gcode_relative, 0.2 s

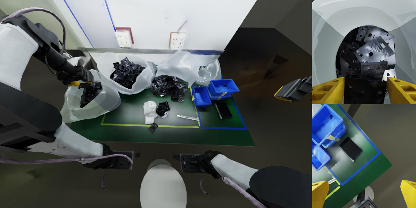R 181 -434 301, 37 -28 -89, -63 -77 -2, 94. L 342 383 195, 17 6 -98, 26 -97 -1, 53. Camera 43 -1 536, 48 3 -88, 4 -100 -1

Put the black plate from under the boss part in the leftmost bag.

T2 G91 G1 X-0.2 Y2.0 Z-8.7 A-0.4 B0.4 C0.3 S47.6
